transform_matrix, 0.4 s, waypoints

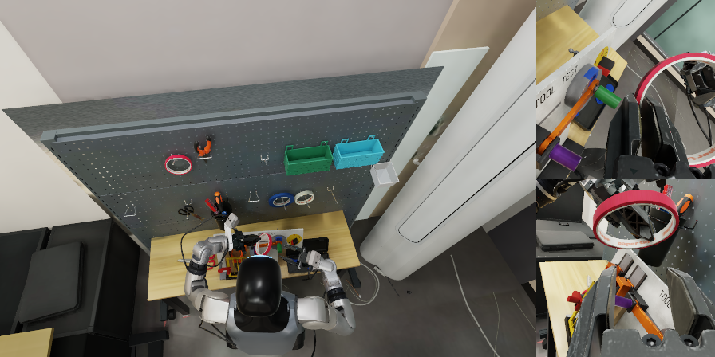R 224 -64 309, 27 96 12, 94 -29 19, 35. L 272 34 308, 30 -91 -30, -76 -42 49, 6. Camera -149 -17 1328, 57 2 -82, 4 -100 0
right matrix: -0.214 0.939 0.269 0.224 -0.059 -0.288 0.956 -0.064 0.975 0.189 0.117 0.309; gripper: 0.035
left matrix: 0.572 -0.763 0.303 0.272 -0.077 -0.417 -0.905 0.034 0.817 0.494 -0.298 0.308; gripper: 0.006

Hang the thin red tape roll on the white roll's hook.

right matrix: -0.198 0.936 0.290 0.225 -0.052 -0.306 0.951 -0.070 0.979 0.173 0.110 0.306; gripper: 0.036
left matrix: 0.647 -0.741 0.180 0.303 -0.092 -0.310 -0.946 -0.007 0.757 0.596 -0.269 0.296; gripper: 0.000
